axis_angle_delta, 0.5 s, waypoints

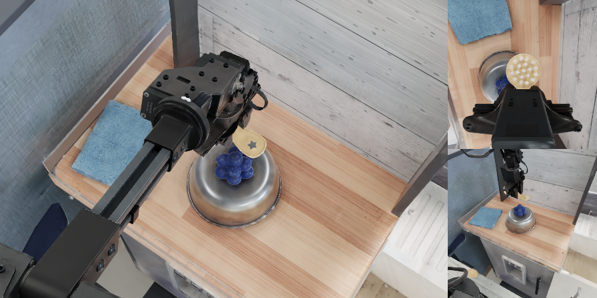R 335 66 123, 18 3 -98, 98 -4 18, 21. Camera 80 -107 779, 32 23 -92, 58 -81 0

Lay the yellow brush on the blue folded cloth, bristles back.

position: -2.9 7.6 -1.2; rotation: -0.14 -0.02 0.99 63.4; gripper: 0.0
